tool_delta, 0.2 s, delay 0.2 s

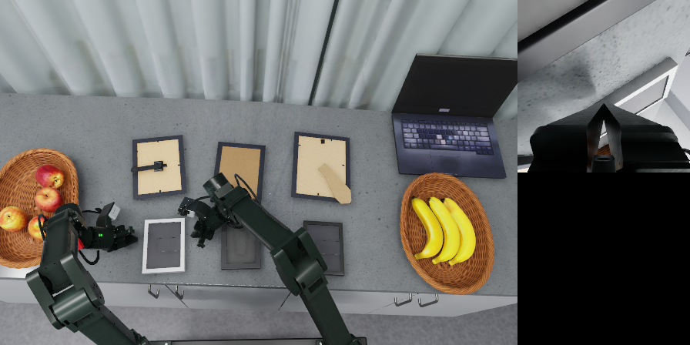R -143 1111 329, -63 74 -23, -22 -45 -86, 0. L -311 1109 312, 59 78 20, -79 61 -7, 0. Camera 1135, 3 90 43, 100 -4 0

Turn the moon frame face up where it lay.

R504491518500499499500 L501511518500499500500
